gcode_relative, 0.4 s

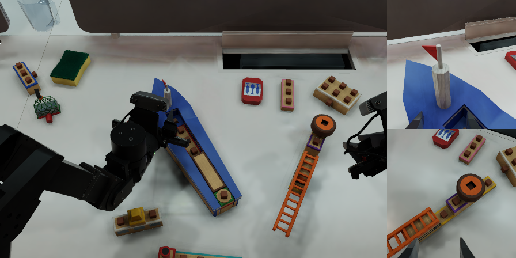R 352 -293 177, 63 35 -69, 48 -88 -1, 35. L 485 74 85, 94 -27 -21, -28 -96 -2, 35. Camera -3 -8 719, 57 2 -82, 3 -100 0

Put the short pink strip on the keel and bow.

T1 G91 G1 X41.9 Y14.3 Z-11.9 A-0.8 B3.3 C-7.2 S32.9
T2 G91 G1 X-33.2 Y30.3 Z13.3 A1.1 B2.9 C-1.7 S36.2
